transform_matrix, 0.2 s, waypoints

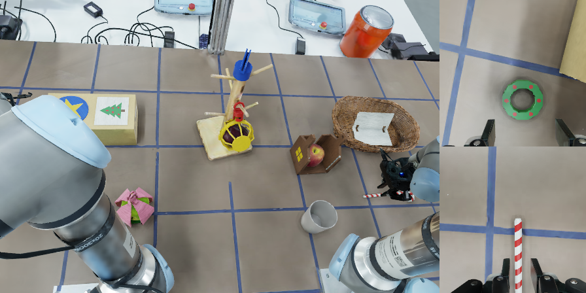R 353 -516 51, 0 0 -100, 100 7 0, 25. L 489 622 69, 0 0 -100, 25 -97 0, 64. Camera 1 199 954, 49 -16 -86, -8 -99 14
right matrix: -0.065 0.998 0.001 0.353 0.998 0.065 0.004 -0.516 0.004 0.001 -1.000 0.051; gripper: 0.025
left matrix: 0.968 0.250 -0.003 0.489 0.250 -0.968 -0.004 0.622 -0.004 0.003 -1.000 0.069; gripper: 0.064

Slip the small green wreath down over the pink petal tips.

right matrix: -0.065 0.998 0.001 0.353 0.998 0.065 0.003 -0.517 0.003 0.001 -1.000 0.051; gripper: 0.026
left matrix: 0.970 0.244 -0.004 0.496 0.244 -0.970 -0.005 0.623 -0.005 0.004 -1.000 0.047; gripper: 0.068
